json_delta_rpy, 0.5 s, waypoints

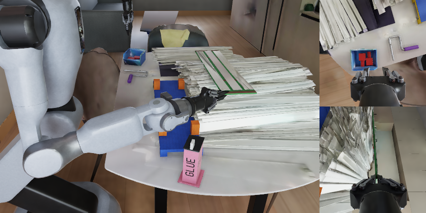R 607 -39 162, 86 51 1, -1 0 100, 6. L 244 680 199, 4 -1 -100, -28 -96 0, 43. Camera 300 -928 604, 7 87 -48, 100 -7 1

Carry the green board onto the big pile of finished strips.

{"right": {"position": {"x": -0.5, "y": -0.7, "z": -8.2}, "rotation": {"roll": -0.2, "pitch": 0.4, "yaw": 0.2}, "grip": 0.00}, "left": {"position": {"x": -0.3, "y": 0.5, "z": 0.6}, "rotation": {"roll": -0.1, "pitch": 0.0, "yaw": -0.7}, "grip": 0.47}}
